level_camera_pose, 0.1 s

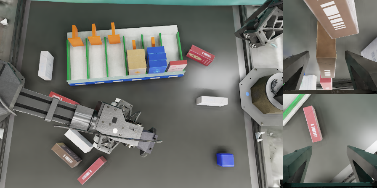R 294 462 288, -32 90 30, 67 0 74, 42. L -95 627 44, -45 87 20, -42 0 -91, 42. Camera 677, 4 98 21, 100 -4 0
R574615322468590530567500574042 L476657261455587520458500409042

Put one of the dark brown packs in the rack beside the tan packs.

R574615322468590530567500574043 L476659261454586521458500409043
